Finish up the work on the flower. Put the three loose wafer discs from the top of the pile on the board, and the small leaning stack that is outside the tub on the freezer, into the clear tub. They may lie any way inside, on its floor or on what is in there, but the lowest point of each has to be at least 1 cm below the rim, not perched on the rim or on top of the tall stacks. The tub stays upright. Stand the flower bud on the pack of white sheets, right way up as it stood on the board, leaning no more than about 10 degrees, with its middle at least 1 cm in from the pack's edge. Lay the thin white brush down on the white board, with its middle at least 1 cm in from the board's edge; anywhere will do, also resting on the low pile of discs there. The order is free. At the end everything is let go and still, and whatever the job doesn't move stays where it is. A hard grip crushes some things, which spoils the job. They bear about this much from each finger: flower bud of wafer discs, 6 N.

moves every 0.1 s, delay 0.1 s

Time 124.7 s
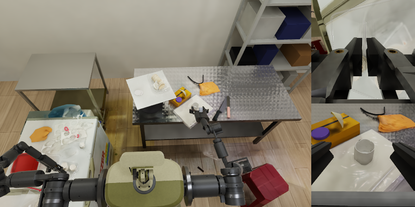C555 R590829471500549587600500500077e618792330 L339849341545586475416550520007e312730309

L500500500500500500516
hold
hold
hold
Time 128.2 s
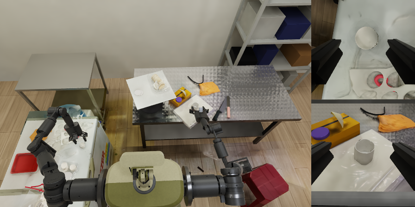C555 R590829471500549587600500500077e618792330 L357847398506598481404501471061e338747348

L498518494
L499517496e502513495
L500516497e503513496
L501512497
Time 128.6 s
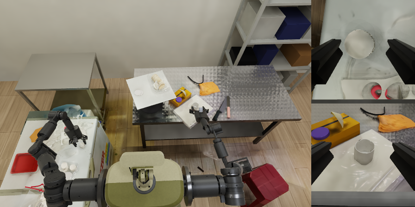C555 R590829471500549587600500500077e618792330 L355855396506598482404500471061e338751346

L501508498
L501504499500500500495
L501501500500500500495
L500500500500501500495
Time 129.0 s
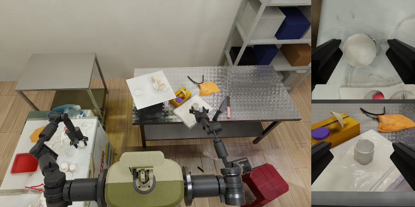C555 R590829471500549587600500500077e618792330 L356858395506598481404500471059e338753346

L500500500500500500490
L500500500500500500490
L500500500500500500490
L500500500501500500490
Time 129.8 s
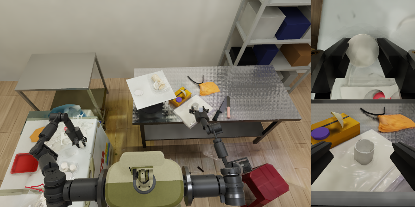C555 R590829471500549587600500500077e618792330 L356858396506598482404501471034e338753346

L500500500500500500490
L499500500500500500495
L500500500500500500495
L500500500500500500495
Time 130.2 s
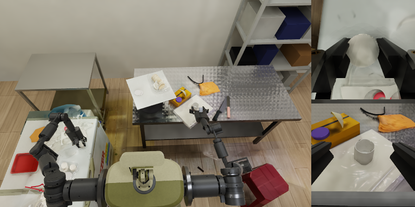C555 R590829471500549587600500500077e618792330 L356858396506598482404501471034e338753346

L500500500500500500505
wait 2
L499495498
L499491495
L497484491
L495477489
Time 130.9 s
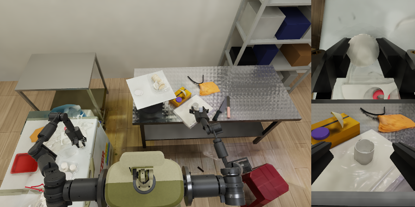C555 R590829471500549587600500500077e618792330 L356854394506598482404501471033e336751344

L495481491
L497488494
L499494497
hold
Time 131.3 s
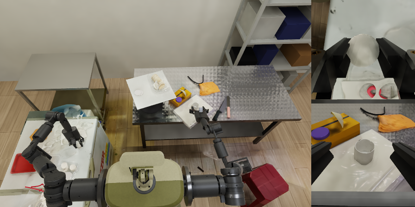C555 R590829471500549587600500500077e618792330 L355848391506598482404501471033e332749341

hold
hold
L497495491
L494490483
L487485468498500500500
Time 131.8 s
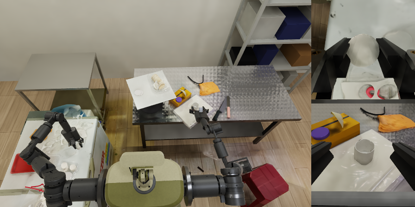C555 R590829471500549587600500500077e618792330 L354847388506598482404500472033e329747338

L483480456497500500500
L481482451497500499500
L482486449
L480493446497500500500
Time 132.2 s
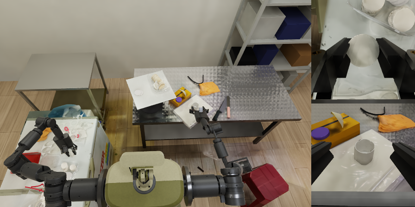C555 R590829471500549587600500500077e618792330 L348839369507597478404501472033e319739325

L479496446496500500500
L479503450
L481509454498499500500
L486517470501499501500
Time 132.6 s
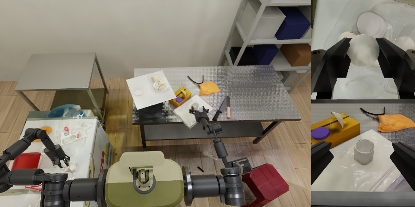C555 R590829471500549587600500500077e618792330 L341839348508597476404501471032e312725311

L493524483504500502500
L497524493505500501500
L498523497504500501500
L499520499503500501500
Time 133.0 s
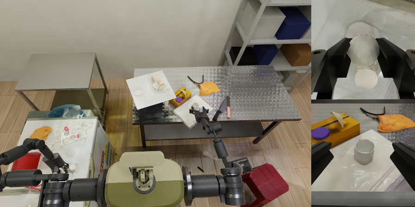C555 R590829471500549587600500500077e618792330 L339848341507598481404501471032e312719308

L500516499503500501500
L501510500
L500506500
L500503500
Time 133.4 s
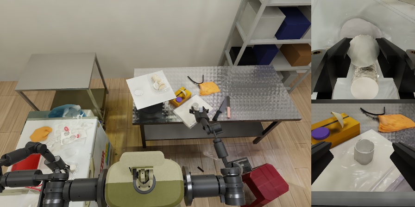C555 R590829471500549587600500500077e618792330 L339854341505599484404500471032e312720309

hold
hold
hold
L500500500500500500522
L500500500500500500522
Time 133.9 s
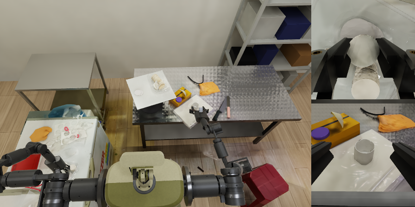C555 R590829471500549587600500500077e618792330 L339855341505599484404500471034e312721309

L500500500500500500518
L500500500500500500505
hold
hold
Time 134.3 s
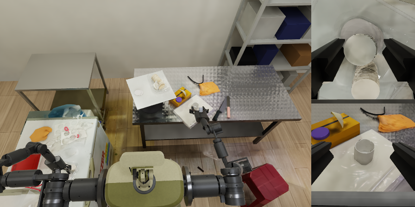C555 R590829471500549587600500500077e618792330 L339855341505599484404500471052e312721309

hold
L500493500498500500500
L500487500
L500475502496500499500
L500464504494500498500
L501464519494500498525
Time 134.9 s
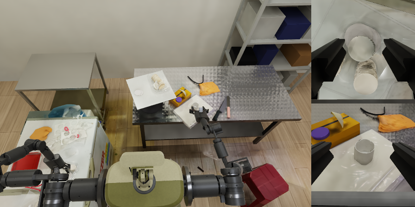C555 R590829471500549587600500500077e618792330 L339847340506597478404500471052e312721309

L501468532496500499525
L501477543498500499519
L503486548499500499506
L501491538
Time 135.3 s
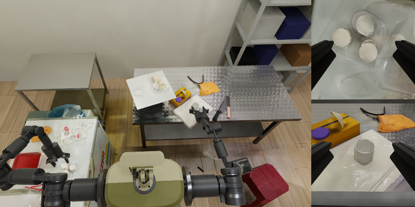C555 R590829471500549587600500500077e618792330 L338835355508596473404500471076e313729314

L503495527
L502498513
L501499503
hold
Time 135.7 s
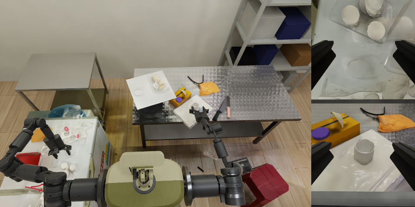C555 R590829471500549587600500500077e618792330 L338833365509596474404501471076e317736321

hold
R501502495498505501463
R502505490496510502463
R503509483492518504473
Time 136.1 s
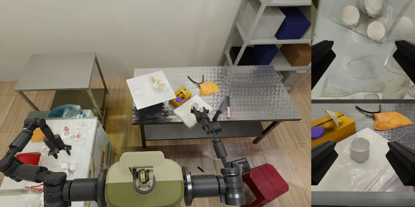C555 R592830469505551586600500494057e614794331 L338833365508596474404500471076e317736321

R503512478490525505493
R501513479489527505507
R502513481489527505500
R502514485489527505500
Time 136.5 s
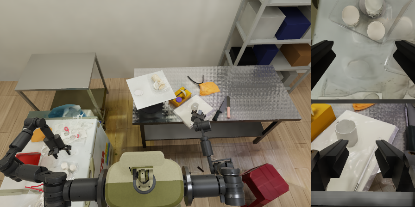C555 R594835460530565570591504458038e591796335 L338833365508596474404500471076e317736321

R501515487489526505500
R500511492492519503500
R499507495494512502500
R499502498497506501500
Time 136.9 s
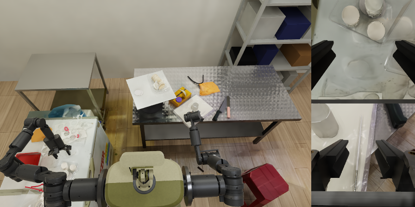C555 R595842455546576545570500428038e573787347 L338833365508596474404500471076e317736321

hold
hold
hold
hold
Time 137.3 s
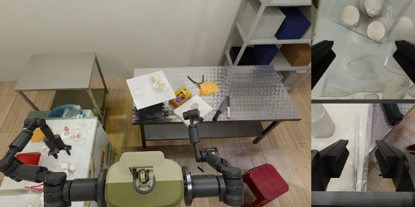C555 R594842455547576544569500427038e571785350 L338833365508596474404500471076e317736321

R500503503500500500487
R502507506500500500487
R504512511501500500491
R505516514
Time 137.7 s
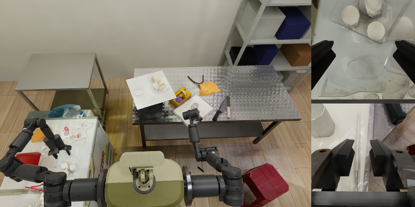C555 R594844457547577544569500427023e571784351 L338833365508596474404500471076e317736321

R504516511
R504515509
R504515506
R503514504
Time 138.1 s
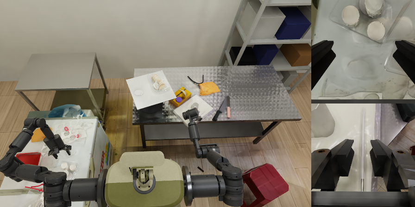C555 R595852461546577545569500427024e572781354 L338833365508596474404500471076e317736321

R502510502
R502506501
R501503501
hold
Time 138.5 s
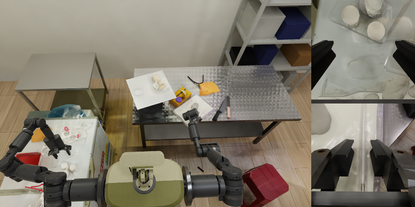C555 R596856462547576545569500428024e572779356 L338833365508596474404500471076e317736321

hold
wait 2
R500501500
R500502500
R500502500
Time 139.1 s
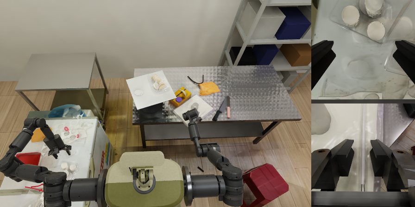C555 R596856462547576545569500428024e572779356 L338833365508596474404500471076e317736321

R500502500
R500502500
R500502500
R500502500
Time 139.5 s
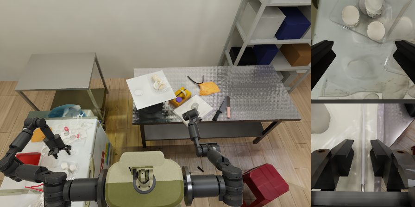C555 R596857462547576545569500428024e572779356 L338833365508596474404500471076e317736321

R500500500
R500500500
hold
hold
R500500500500500500482
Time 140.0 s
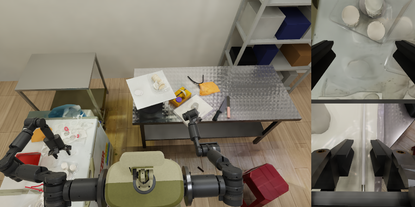C555 R596857463547576545569500428024e572779356 L338833365508596474404500471076e317736321

R500500500500500500482
R500500500500500500490
hold
hold
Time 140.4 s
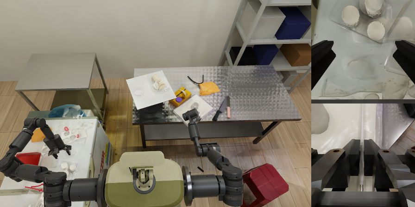C555 R596856463547576545569500428005e573779356 L338833365508596474404500471076e317736321

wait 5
R500497500
R500494500
R500489500
R500484500
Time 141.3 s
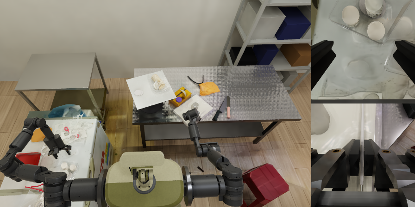C555 R596854462547576545569500427005e573779356 L338833365508596474404500471076e317736321

R500487500
R500492500
R501496500
hold
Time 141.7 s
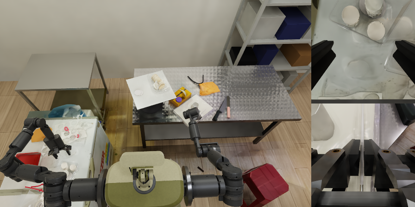C555 R596850462547576545569501427005e573780355 L338833365508596474404500471076e317736321

hold
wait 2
R499490498
R499480497
R495465496500497500500
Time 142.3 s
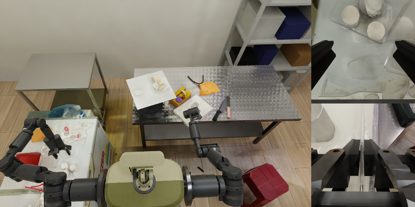C555 R596847462547576545569500427005e573780355 L338833365508596474404500471076e317736321

R491453495500495500500
R485451495500490500500
R480450497500485500500
R477449498501484501500
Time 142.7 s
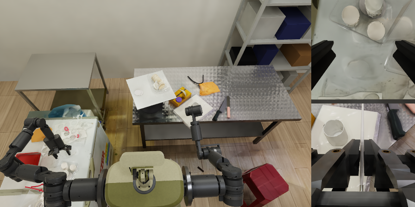C555 R591827460541576550577500437005e575782353 L338833365508596474404500471076e317736321

R475450499501484501500
R470453501501483501500
R466456503500482500500
R458465506500481500500
